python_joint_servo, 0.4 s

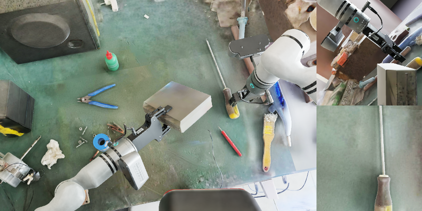R joints 61 85 -113 -71 -112 -101 207, 373 -200 74, -1 -1 -100, 23 -97 0, 51. L joints 7 -92 132 112 88 8 -61, 319 26 121, 62 -74 -26, -59 -22 -78, 41. Camera 120 59 912, 28 -1 -96, -3 -100 0
right.servo_j([1.056, 1.491, -1.971, -1.246, -1.951, -1.755, 3.615])
right.gripper.move(0.051)
left.servo_j([0.120, -1.612, 2.311, 1.961, 1.532, 0.147, -1.058])
left.gripper.move(0.041)

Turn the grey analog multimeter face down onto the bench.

left.servo_j([0.304, -1.913, 2.097, 1.720, 1.320, 0.511, 0.036])
left.gripper.move(0.000)
